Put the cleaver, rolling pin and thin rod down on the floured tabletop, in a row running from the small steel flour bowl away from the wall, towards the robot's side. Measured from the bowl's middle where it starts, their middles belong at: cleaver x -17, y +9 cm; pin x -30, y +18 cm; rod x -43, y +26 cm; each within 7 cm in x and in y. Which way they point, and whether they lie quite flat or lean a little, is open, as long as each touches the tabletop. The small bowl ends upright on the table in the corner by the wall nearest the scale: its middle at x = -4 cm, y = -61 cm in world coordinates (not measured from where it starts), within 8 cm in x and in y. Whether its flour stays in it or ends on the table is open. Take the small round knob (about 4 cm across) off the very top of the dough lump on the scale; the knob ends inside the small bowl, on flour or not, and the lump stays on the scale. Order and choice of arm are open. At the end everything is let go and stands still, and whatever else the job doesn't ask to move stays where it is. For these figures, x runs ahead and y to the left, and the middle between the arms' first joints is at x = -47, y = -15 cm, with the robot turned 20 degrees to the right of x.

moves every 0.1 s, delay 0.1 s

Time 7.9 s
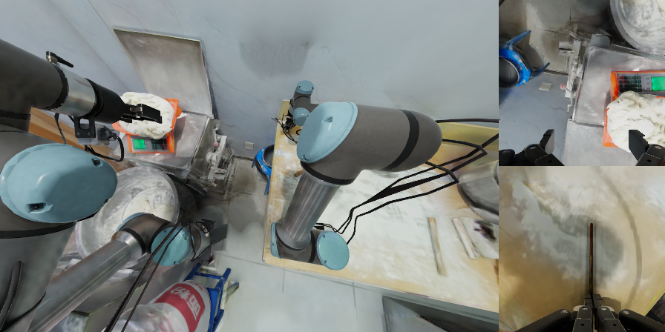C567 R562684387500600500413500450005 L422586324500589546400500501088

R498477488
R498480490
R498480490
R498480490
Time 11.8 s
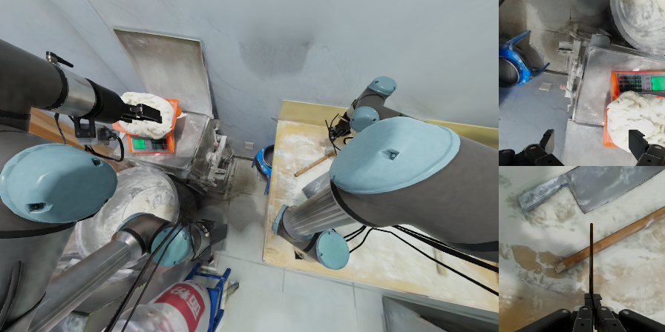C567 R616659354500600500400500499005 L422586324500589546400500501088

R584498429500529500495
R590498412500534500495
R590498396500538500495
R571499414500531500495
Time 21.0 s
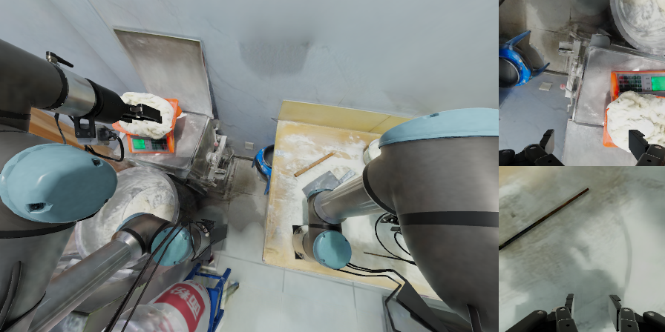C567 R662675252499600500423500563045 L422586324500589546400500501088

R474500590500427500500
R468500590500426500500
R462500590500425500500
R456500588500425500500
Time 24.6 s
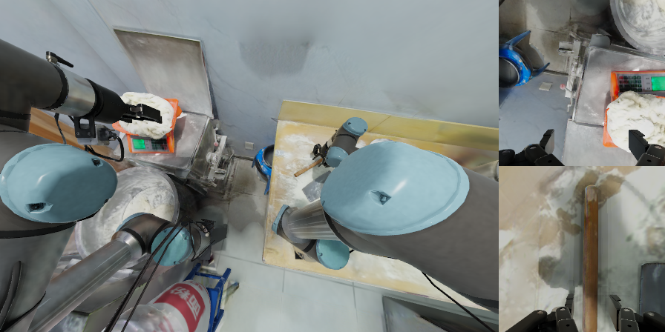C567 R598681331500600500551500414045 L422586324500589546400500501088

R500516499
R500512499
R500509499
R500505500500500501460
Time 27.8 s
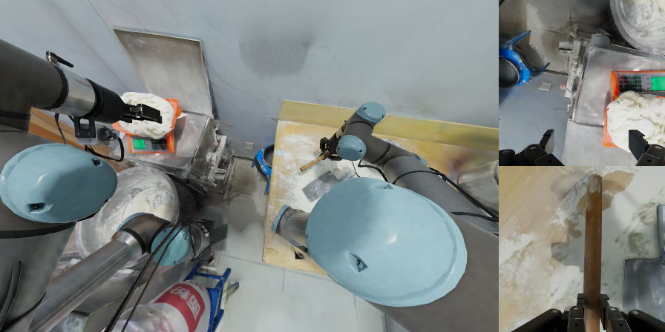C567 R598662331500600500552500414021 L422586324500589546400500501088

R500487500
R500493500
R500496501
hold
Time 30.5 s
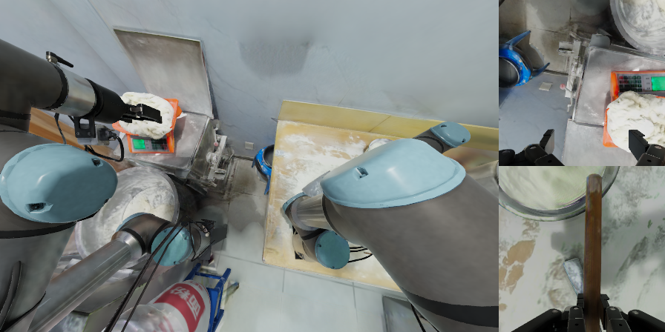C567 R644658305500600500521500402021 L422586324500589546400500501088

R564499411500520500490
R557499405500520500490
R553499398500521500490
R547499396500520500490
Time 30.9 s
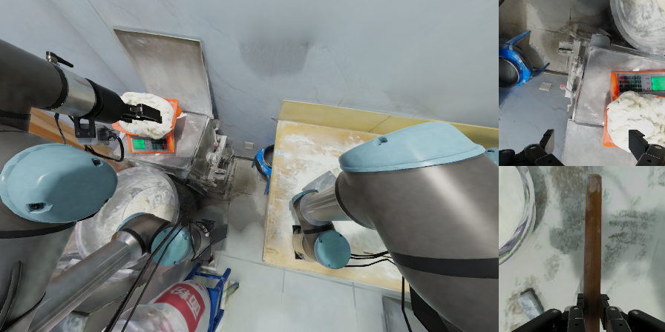C567 R661658283500600500504500400021 L422586324500589546400500501088

R537499403500518500490
R527499417500515500490
R518499438500511500490
R511499459500508500490
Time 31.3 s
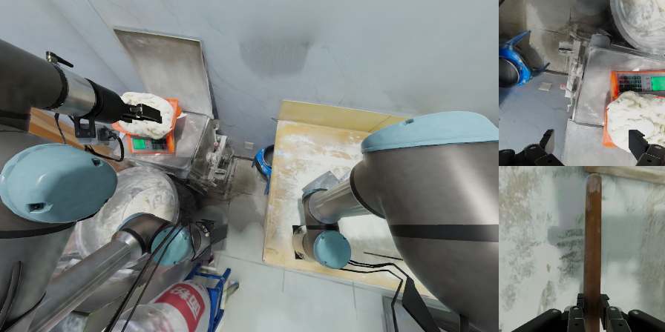C567 R671658260500600500489500401021 L422586324500589546400500501088

R506499476500505500490
R503499487
R501499494
R501499497
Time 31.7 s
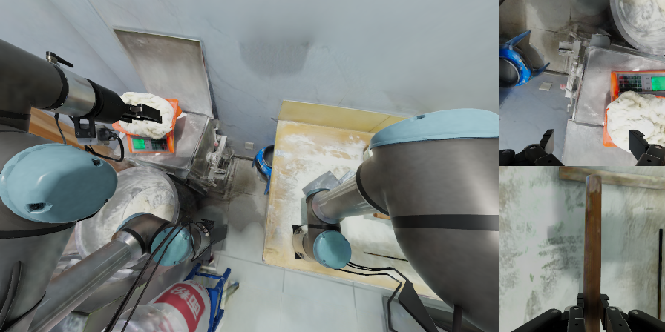C567 R673658252500600500483500401021 L422586324500589546400500501088

hold
hold
R500505500
R500511501
R500517501
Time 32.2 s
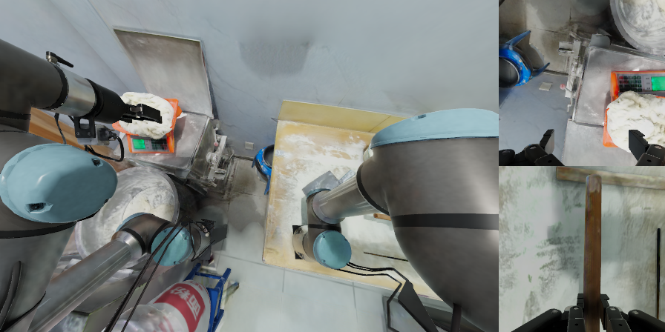C567 R673658252500600500483500402021 L422586324500589546400500501088

R499522501
R499524501
R500523501
R500524501
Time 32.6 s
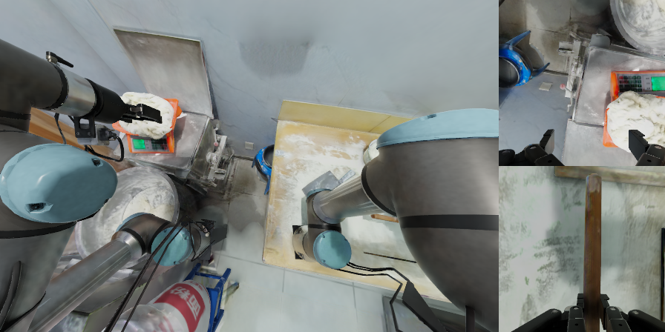C567 R673662252500600500483500402021 L422586324500589546400500501088

R500524501
R499525501
R499526501
R499526501
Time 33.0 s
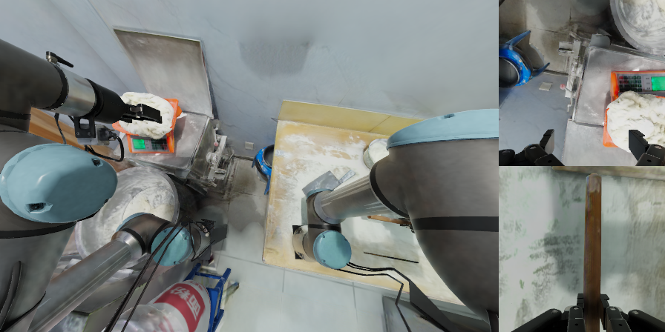C567 R673668252500600500483500402021 L422586324500589546400500501088

R499524501
R499524501
R499524501
R499525501
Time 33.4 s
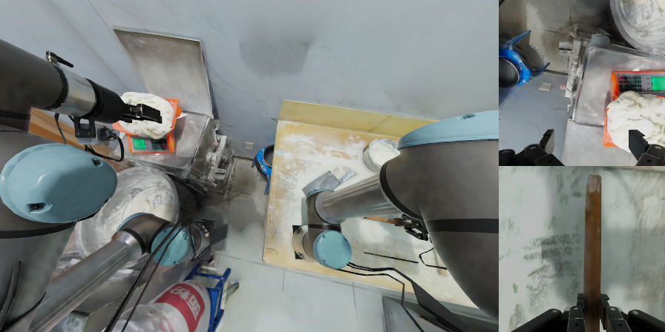C567 R673673252500600500483500402021 L422586324500589546400500501088

R499526501
R499526501
R499524501
R499521501
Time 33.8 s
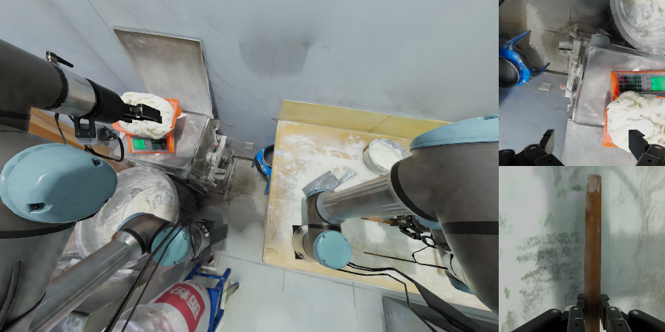C567 R673679252500600500483500402021 L422586324500589546400500501088

R499518501
R499514501
R499511501
R499508501500499500522
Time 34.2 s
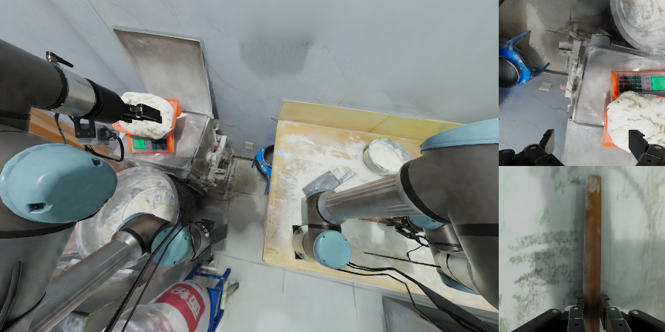C567 R673683252500600500483500402021 L422586324500589546400500501088

R499505501500499500522
R499503501500499500522
R499502501500500500522
R499502501500500500518
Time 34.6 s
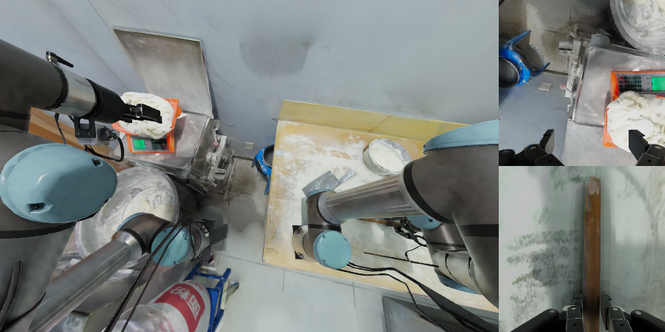C567 R673684252500600500483500401033 L422586324500589546400500501088

hold
hold
hold
hold
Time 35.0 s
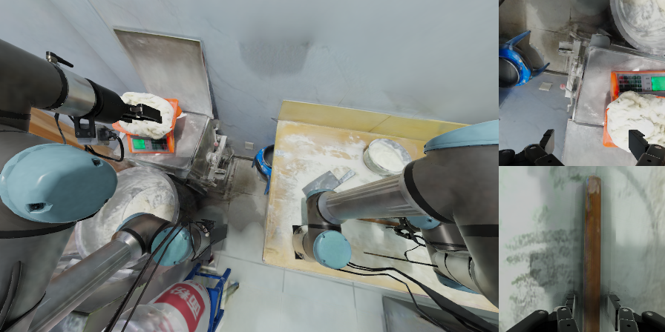C567 R673685252500600500483500401043 L422586324500589546400500501088

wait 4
R501493500500500500490
R501487500500500500490
R501481500500500500490
R501477499
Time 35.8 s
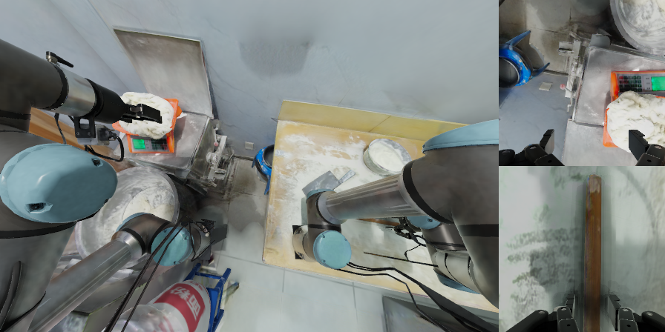C567 R673684252500600500483500401040 L422586324500589546400500501088

R501476499
R501478500
R501478500500500500491
R501477500500500500491
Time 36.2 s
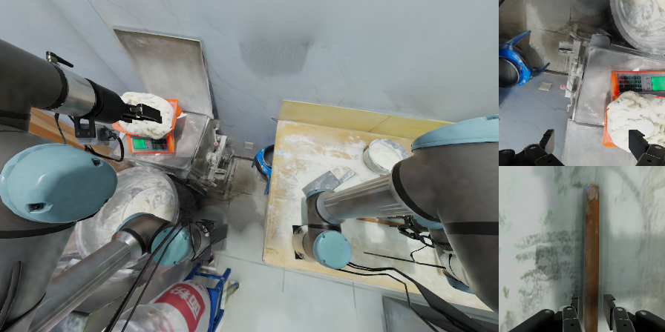C567 R673679252500600500483500401034 L422586324500589546400500501088

R501476500500500500491
R501475500
R501475499
R501478499
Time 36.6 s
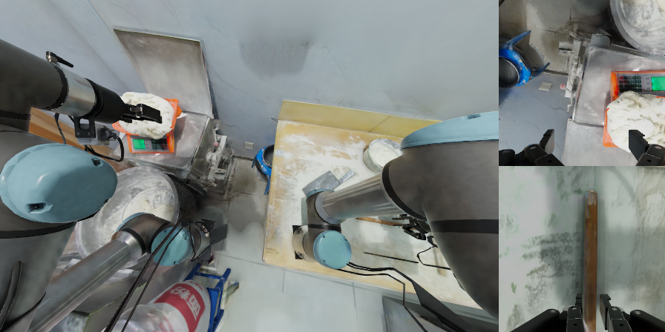C567 R673673252499600500483500401024 L422586324500589546400500501088

R501484500
R501489500
R501494500
R501496500
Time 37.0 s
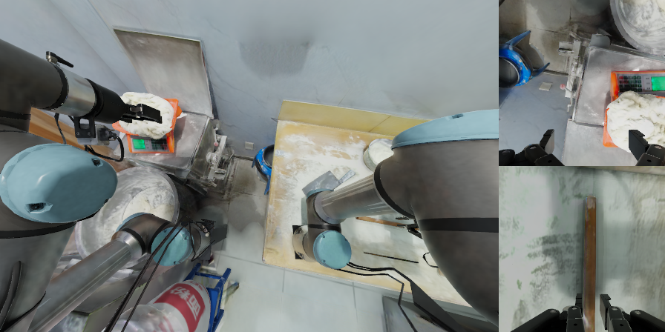C567 R673669252499600500483500401024 L422586324500589546400500501088

R501497500
R501498500
hold
hold
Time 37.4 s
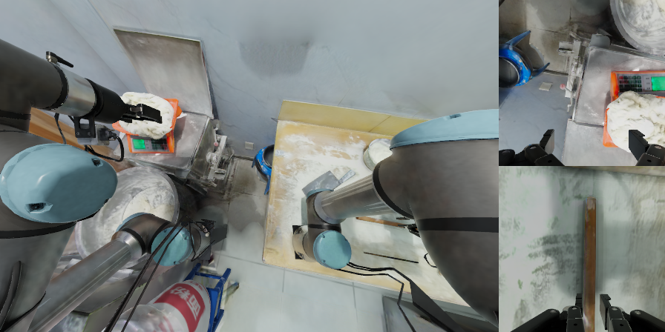C567 R673669252500600500483500401024 L422586324500589546400500501088

hold
R501499503500502499500
R502499506500504499500
R503498512500506499500
R505497517499509499500
R506496523499512498500
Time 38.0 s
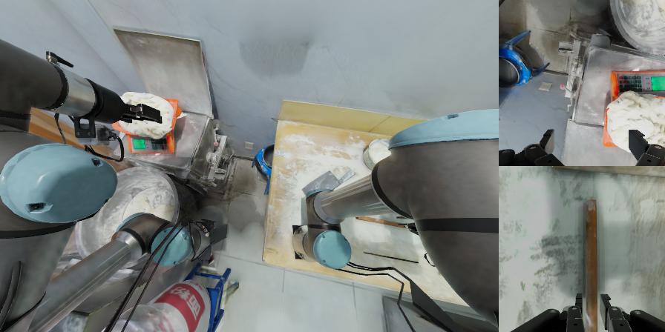C567 R673668253500600500480500402024 L422586324500589546400500501088

R507495528499514498500
R507494533499517497500
R508493538499519497500
R507493543499521496500
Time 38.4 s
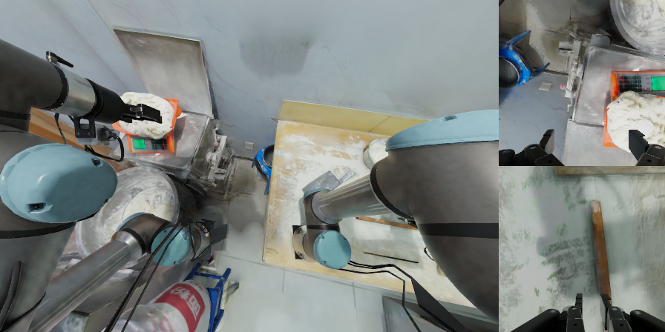C567 R675667260502600499469500405024 L422586324500589546400500501088

R507492547500523496500
R506492551500524496500
R504491555501525495500
R502491559501526495500
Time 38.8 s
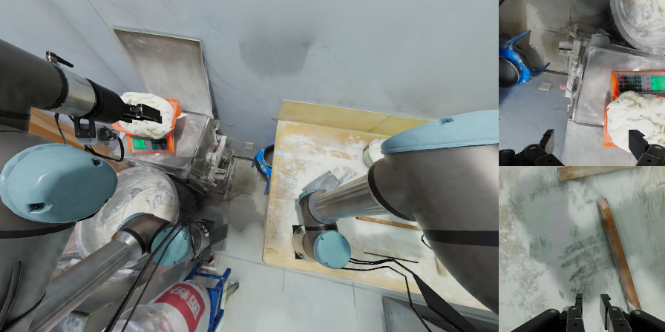C567 R677664272505600498450501413024 L422586324500589546400500501088

R500490562502527495500
R498490564502528495500
R495490565503528494500
R493490566504528494500
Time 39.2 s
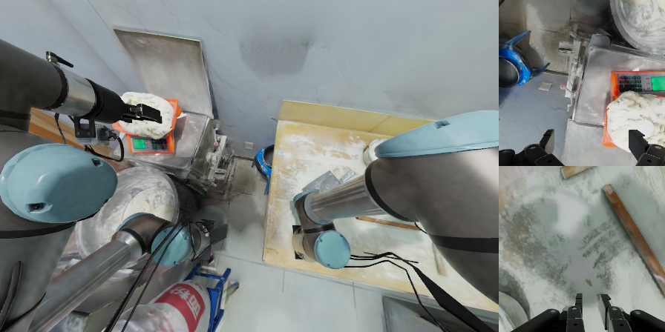C567 R677662285509600497434504425024 L422586324500589546400500501088

R490490567504528494500
R488490567505528495500
R485490566506527495500
R483491564506526495500
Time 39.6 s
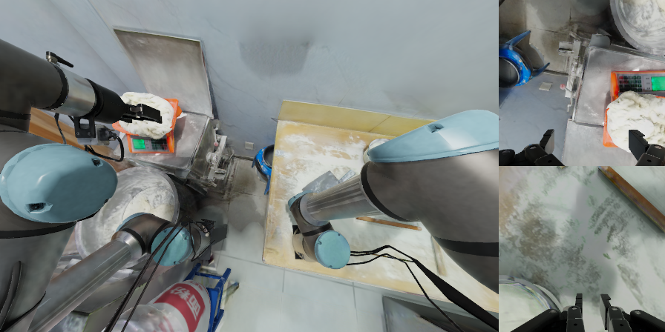C567 R675659301513599498419510443024 L422586324500589546400500501088

R482491561506525496500
R481492558506523496500
R480492554506522496500
R480493550506520497500
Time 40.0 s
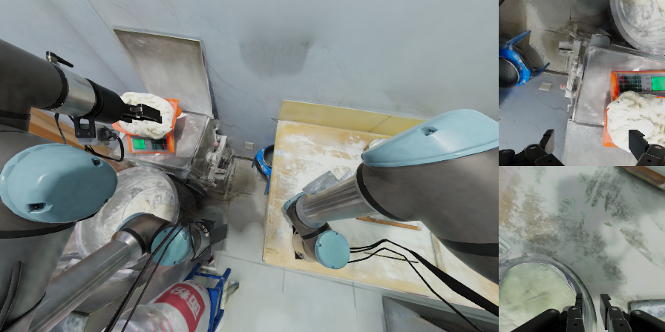C567 R671657316517599500409515462024 L422586324500589546400500501088

R481494545506518497500
R482495539505516498500
R485496533505513498500
R487497526504510499500
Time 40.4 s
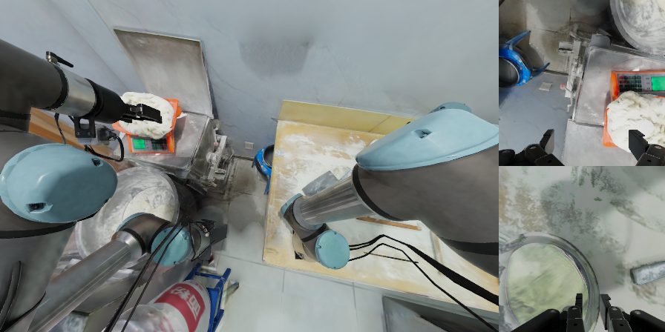C567 R666655327519598502405519477024 L422586324500589546400500501088

R491498519503507499500
R494499512502505499500
R497500507
R498501503
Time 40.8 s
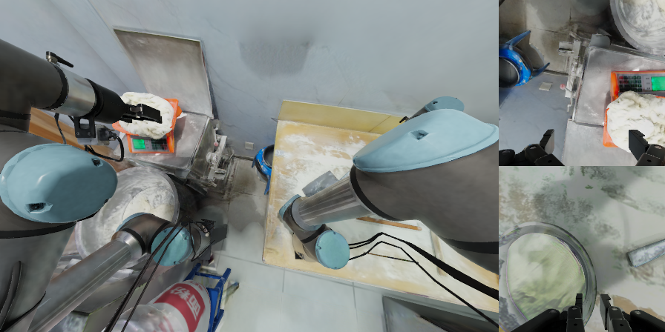C567 R664654332520598503403521485024 L422586324500589546400500501088

R499501502
R500502501
hold
hold
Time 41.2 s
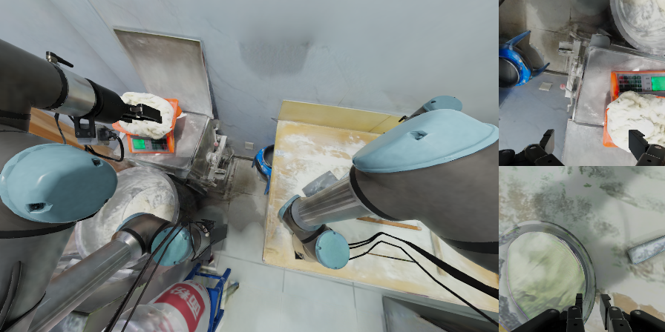C567 R663654333521598503403521486024 L422586324500589546400500501088

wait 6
R501504499
R502509499
R503513499
R504515500
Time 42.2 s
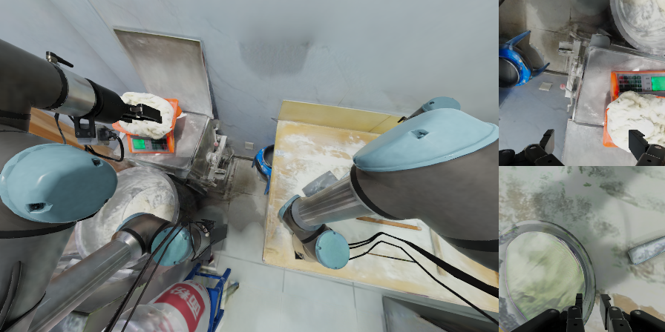C567 R663656333521598503403521486024 L422586324500589546400500501088

R504515500
R503514500
R503513500
R503512500
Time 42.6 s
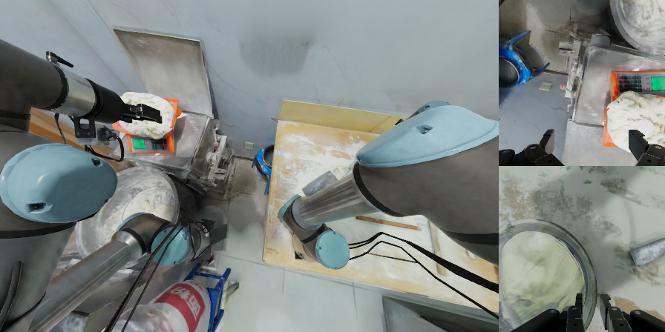C567 R664659333521598503403521486024 L422586324500589546400500501088

R503511500
R502510500
R502509500
R502508500
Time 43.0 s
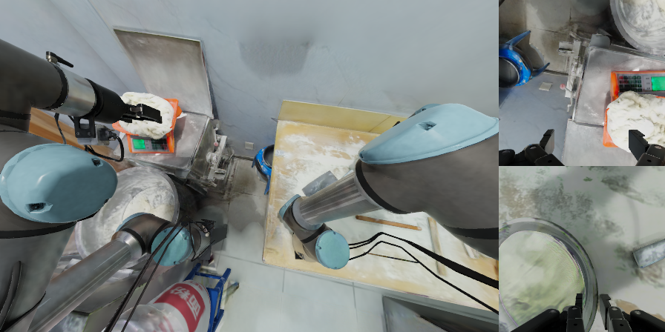C567 R665662333521598503403521486024 L422586324500589546400500501088

R502508500
R502507500
R502506500
R501505500
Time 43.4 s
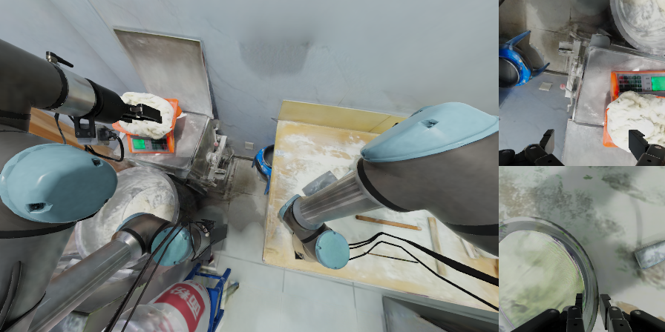C567 R665664333521598503403521486024 L422586324500589546400500501088

R501504501
R501504501
R501504501
R501504500
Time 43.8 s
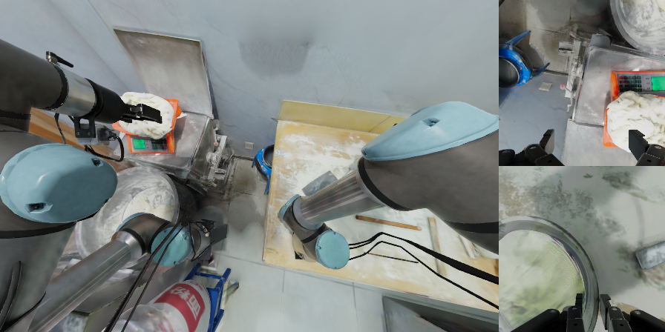C567 R665665333521598503403521486024 L422586324500589546400500501088

R501504500
R501504500
R501503500
R501503500
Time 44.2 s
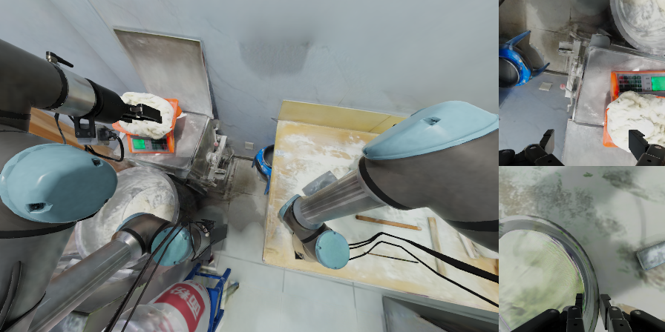C567 R666666333521598503403521486024 L422586324500589546400500501088

R501503500
R501503500
R501502500500500500475
R501501500500500500475
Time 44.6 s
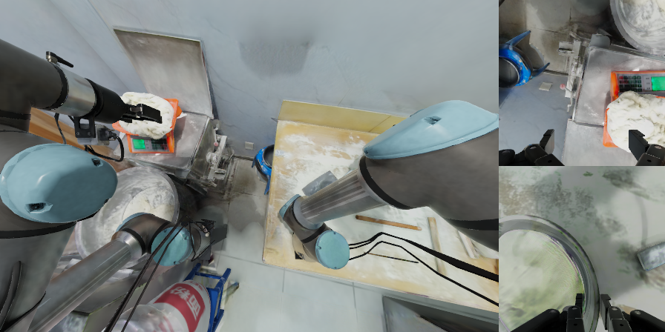C567 R666667333521598503403521486024 L422586324500589546400500501088

R500500501500500500475
R500500501
R500500501500501500487
R500500501500501500491
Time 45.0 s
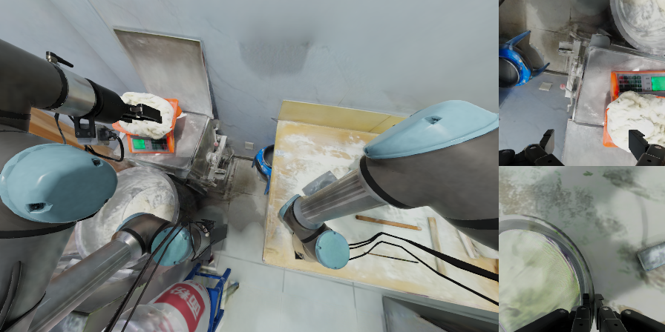C567 R666667333521598503403521486008 L422586324500589546400500501088

R500500500500501500491
R500500500500500500492
hold
hold
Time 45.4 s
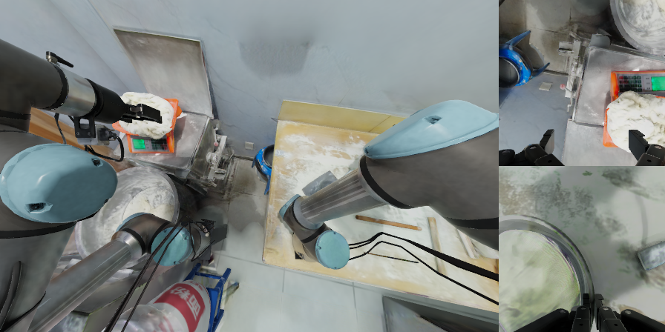C567 R666667333521598503403521486008 L422586324500589546400500501088

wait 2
R500499500
R500498500
R500498500
R500498500
R500498500
R501498500
R501498500
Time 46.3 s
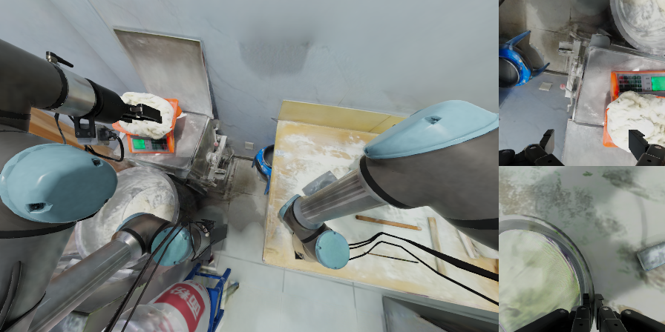C567 R666667333521598503403521486008 L422586324500589546400500501088

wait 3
R497500502
R494500503
R489500505
R484500507
R480501508
R477502508
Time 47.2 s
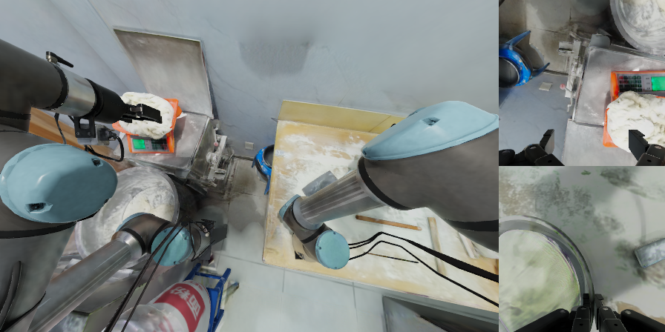C567 R664666334521598503403521486008 L422586324500589546400500501088

R476502508
R475502508
R475502508
R474502508
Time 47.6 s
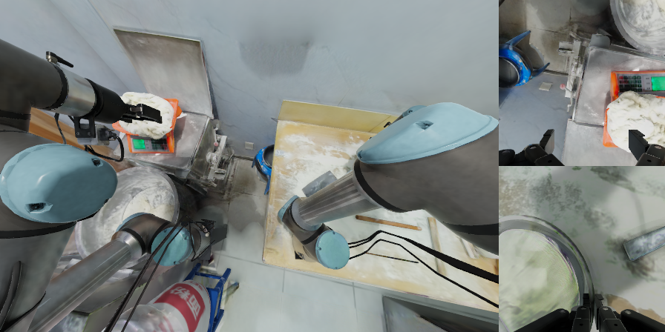C567 R659666336521598504403521486008 L422586324500589546400500501088

R479502506
R479502506
R479502506
R478502507
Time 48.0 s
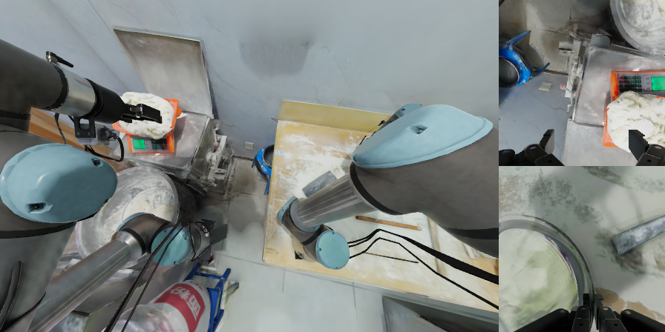C567 R654666338521598504403521486008 L422586324500589546400500501088

R476502508
R475502508
R475502508
R475502508
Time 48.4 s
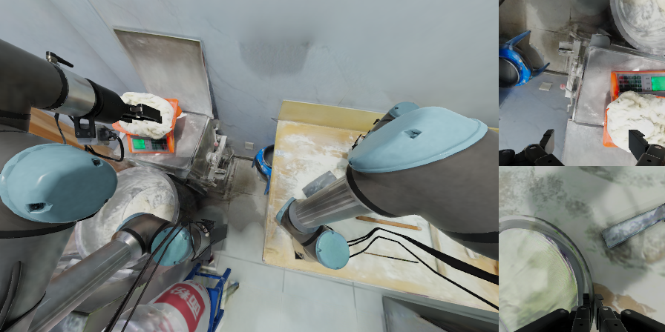C567 R648666340521598504403521486008 L422586324500589546400500501088

R475502507
R480502506
R480502505
R479502506
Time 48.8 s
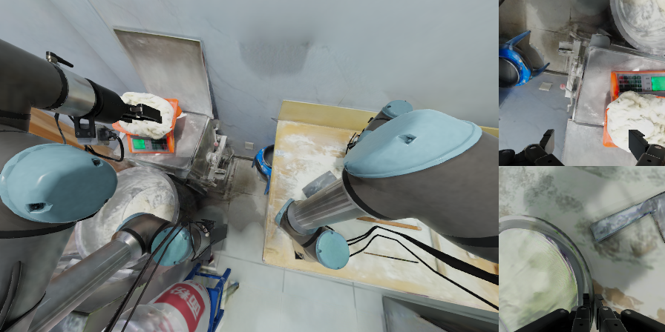C567 R644666342521598504403521486008 L422586324500589546400500501088

R477502506
R476502507
R475502507
R475502507
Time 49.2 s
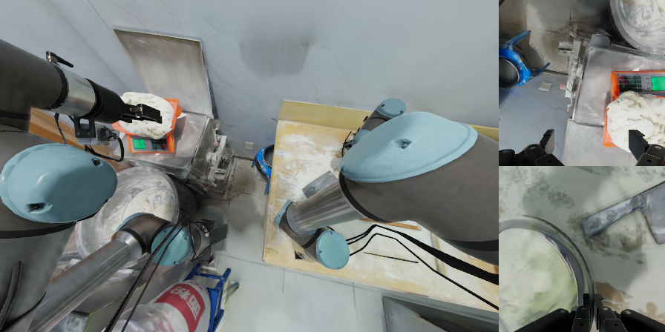C567 R639666344521598504403521486008 L422586324500589546400500501088

R475502507
R474502507
R479502505
R479502505
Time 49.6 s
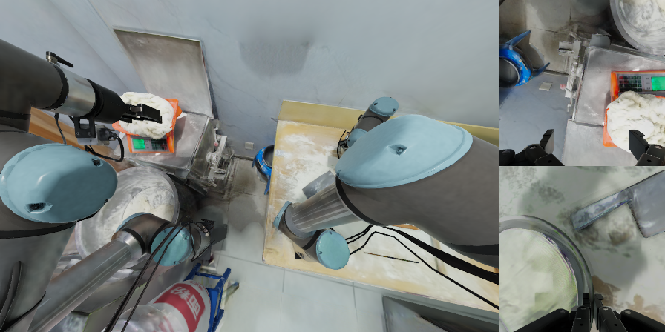C567 R633666346521598504403521486008 L422586324500589546400500501088

R479502505
R478502505
R476502506
R475502506
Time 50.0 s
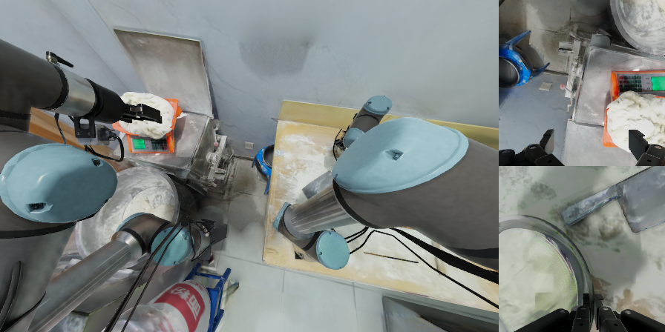C567 R629666347521598504403521486008 L422586324500589546400500501088

R475502506
R474502506
R474502506
R480502504
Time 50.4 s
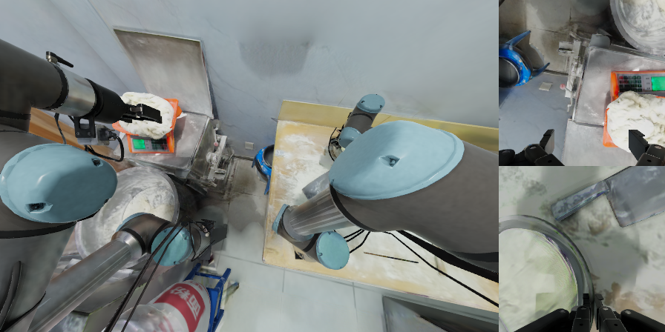C567 R623666349521598504403521486008 L422586324500589546400500501088

R480502504
R480502505
R478502505
R476502506
